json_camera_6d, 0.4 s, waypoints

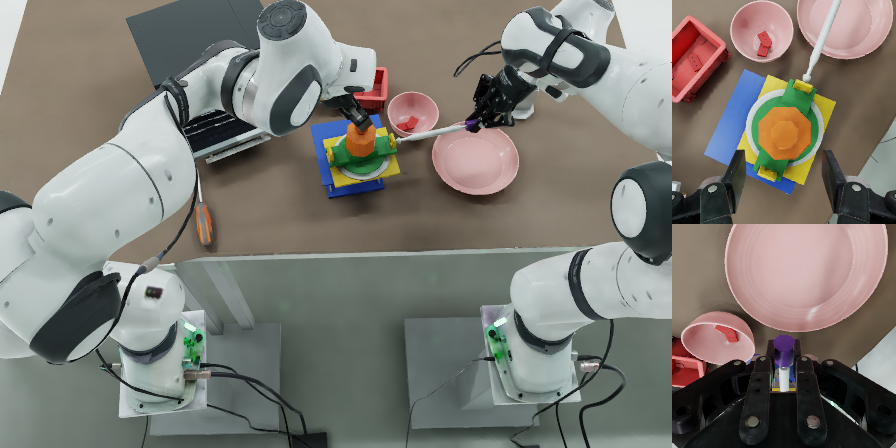R 296 -216 1237, -43 48 77, 24 88 -41, 20. L 33 -208 1091, 31 19 93, 58 74 -35, 58. Camera 1165, -1 -42 -91
{"right": {"position": [0.296, -0.216, 1.237], "rotation": [0.873, -0.004, 0.488, 0.235, 0.880, -0.413], "gripper": 0.020}, "left": {"position": [0.033, -0.208, 1.091], "rotation": [0.752, -0.649, -0.116, 0.581, 0.735, -0.349], "gripper": 0.058}}

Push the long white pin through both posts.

{"right": {"position": [0.280, -0.213, 1.234], "rotation": [0.874, -0.003, 0.486, 0.230, 0.884, -0.408], "gripper": 0.000}, "left": {"position": [0.033, -0.209, 1.090], "rotation": [0.752, -0.649, -0.116, 0.582, 0.736, -0.345], "gripper": 0.058}}
